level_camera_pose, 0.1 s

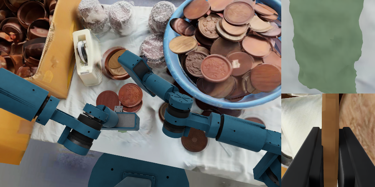R -139 674 278, -60 54 59, 38 84 -38, 7. L -154 748 69, 0 100 -1, 100 0 -4, 62. Camera 768, -11 96 24, 99 12 0
R465668320440554559538584462007 L461687267500600499600500496062

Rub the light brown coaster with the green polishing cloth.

R464671320440554559538584462000 L461685267500600500600500497061
